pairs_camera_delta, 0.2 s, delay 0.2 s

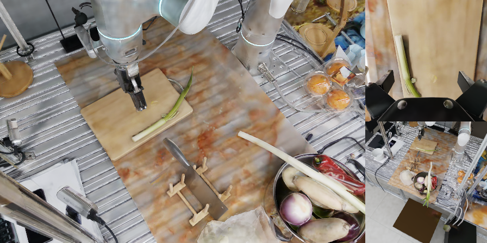R -160 -69 974, -6 48 87, -53 -76 38, 95. Camera 990, 2 -45 -89

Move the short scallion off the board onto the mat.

position x=+78 y=+54 z=+61 rotation rx=+2.5 ry=-1.1 rz=-6.9 grip=+1
